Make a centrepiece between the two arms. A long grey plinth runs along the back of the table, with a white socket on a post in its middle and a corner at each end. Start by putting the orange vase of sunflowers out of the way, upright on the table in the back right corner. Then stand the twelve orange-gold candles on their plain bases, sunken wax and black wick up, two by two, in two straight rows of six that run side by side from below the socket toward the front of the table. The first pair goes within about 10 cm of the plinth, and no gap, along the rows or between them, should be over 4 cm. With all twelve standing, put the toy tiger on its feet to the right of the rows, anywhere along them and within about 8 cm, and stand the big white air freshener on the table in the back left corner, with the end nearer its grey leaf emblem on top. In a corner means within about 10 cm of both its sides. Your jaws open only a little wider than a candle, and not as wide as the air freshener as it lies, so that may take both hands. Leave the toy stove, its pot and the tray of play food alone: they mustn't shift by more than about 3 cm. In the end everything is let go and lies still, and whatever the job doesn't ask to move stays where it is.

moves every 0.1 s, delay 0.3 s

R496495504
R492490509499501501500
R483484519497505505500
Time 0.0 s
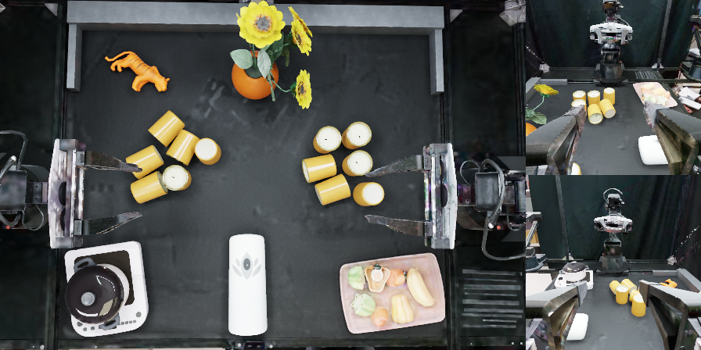C586 R543644254400504502498502400056 L460641255600501499499497400055

R476478526496508508500
R475478525495509510500
R474480527494511510500
R473484530493512510500
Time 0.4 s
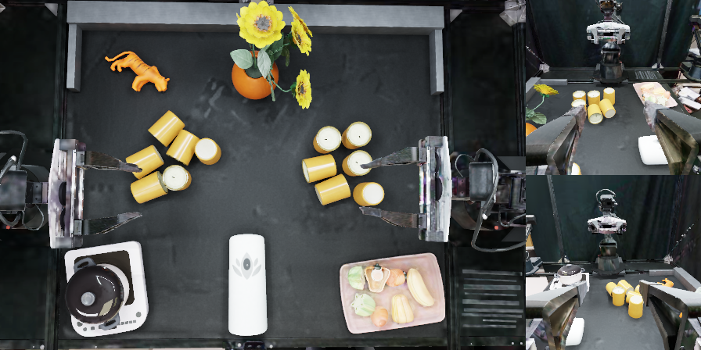C586 R539642260400502507493498400056 L460641255600501499499497400055

R474486530493512509500
R473487531495514508488
R473487532496516508488
R476489527497514508493
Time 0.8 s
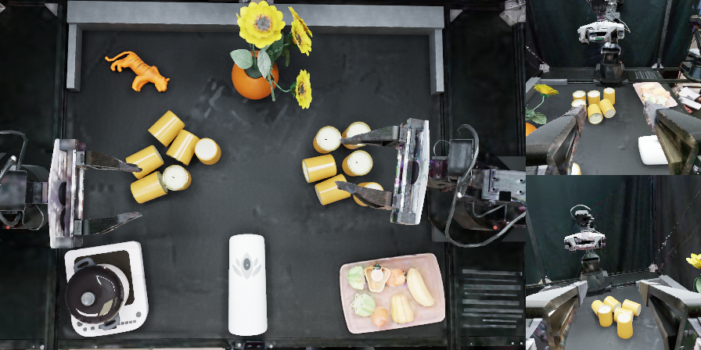C586 R530640269402494521480490403056 L460641255600501499499497400055

R476490525498514508500
R474489526499517507500
R480489518500513506500
R480492517500514505500
